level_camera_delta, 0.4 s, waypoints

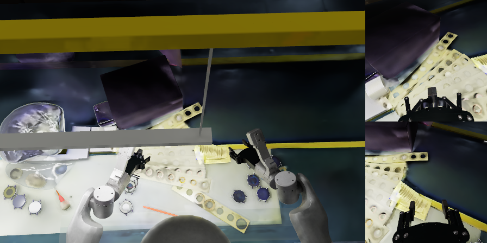R 198 1031 347, -40 60 70, 87 0 50, 52. L -159 1041 331, 29 55 78, 94 0 -35, 0. Camera 1181, 0 92 40, 100 0 0

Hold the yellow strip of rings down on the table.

R474540438497449492499 L590559424500541499500
